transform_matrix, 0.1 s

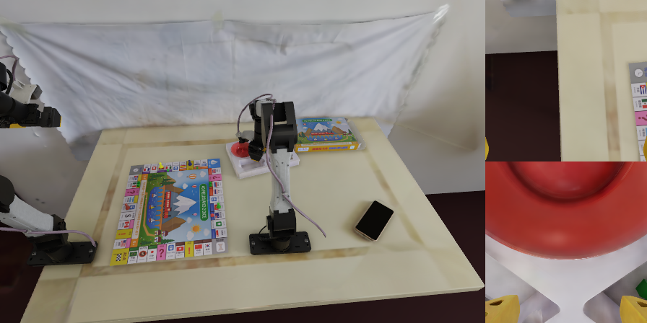R 403 -323 37, 0 -1 -100, 87 -48 1, 59. L 275 390 328, 52 0 -85, -1 -100 0, 94. Camera -437 -198 863, 70 -4 -72, -5 -100 1
right matrix: 0.484 0.875 0.004 0.403 0.875 -0.484 -0.007 -0.323 -0.004 0.007 -1.000 0.037; gripper: 0.059
left matrix: 0.854 -0.010 0.521 0.275 -0.011 -1.000 -0.002 0.390 0.521 -0.004 -0.854 0.328; gripper: 0.094

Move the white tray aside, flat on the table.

right matrix: 0.492 0.871 -0.016 0.396 0.871 -0.492 -0.005 -0.324 -0.013 -0.011 -1.000 0.021; gripper: 0.058
